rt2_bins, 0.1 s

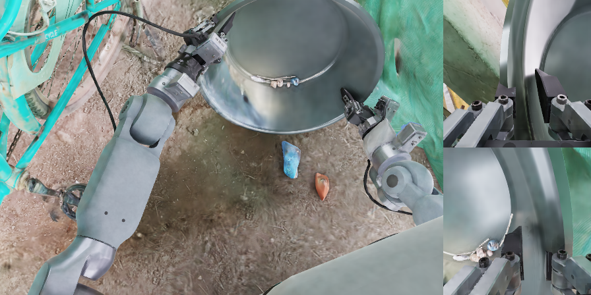R 433 -373 155, 90 -7 -43, -32 -78 -54, 15. L 622 -135 356, 61 -79 -8, -69 -48 -54, 18. Camera 120 68 1195, 26 -10 -96, -35 -94 0

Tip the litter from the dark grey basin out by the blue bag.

0 130 127 129 124 121 128 255 124 129 131 125 121 127 254
